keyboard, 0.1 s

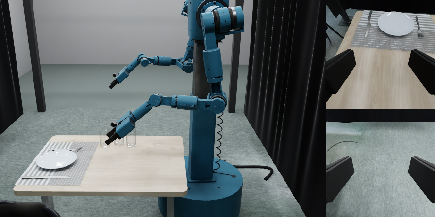R -367 676 2339, -73 68 -3, -2 1 100, 72. L -266 707 1510, -76 65 -5, -7 -1 100, 72. Base. Camera 875, 0 34 94, 100 0 0

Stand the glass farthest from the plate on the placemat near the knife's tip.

B 5 0 -0.6
